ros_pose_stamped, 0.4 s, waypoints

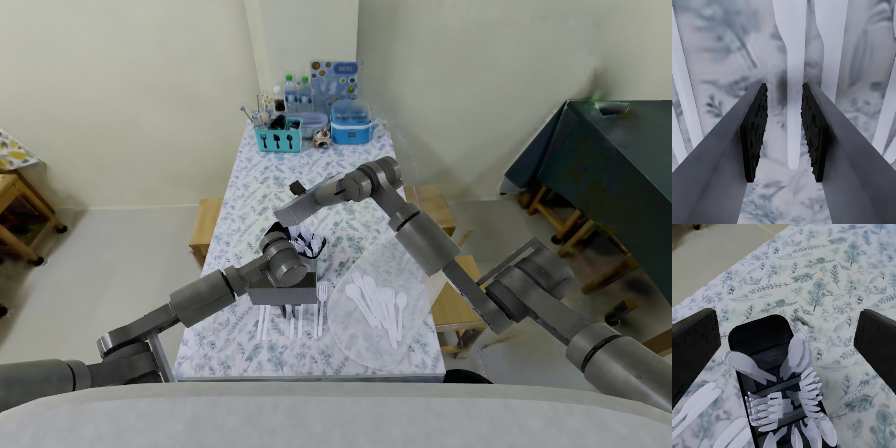R 659 124 249, 50 51 -70, 71 -71 0, 79. L 461 131 26, 0 0 -100, 3 -100 0, 19. Base. Head 0 49. Camera 61 2 868, 66 0 -76, 0 -100 0
right_pose: {position: {x: 0.6591, y: 0.1240, z: 0.2486}, orientation: {x: -0.852, y: -0.352, z: -0.358, w: 0.151}}
right_gripper: {position: 0.0788}
left_pose: {position: {x: 0.4614, y: 0.1312, z: 0.0258}, orientation: {x: -1.000, y: -0.015, z: 0.002, w: 0.001}}
left_gripper: {position: 0.0193}
base: {forward: 0.0000, left: 0.0000, turn_left: 0.000}
head: {pan: 0.000, tilt: 0.849}

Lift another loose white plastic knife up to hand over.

right_pose: {position: {x: 0.6592, y: 0.1240, z: 0.2486}, orientation: {x: -0.852, y: -0.352, z: -0.358, w: 0.151}}
right_gripper: {position: 0.0800}
left_pose: {position: {x: 0.4621, y: 0.1264, z: 0.0177}, orientation: {x: -1.000, y: -0.017, z: 0.001, w: 0.000}}
left_gripper: {position: 0.0189}
head: {pan: 0.000, tilt: 0.847}
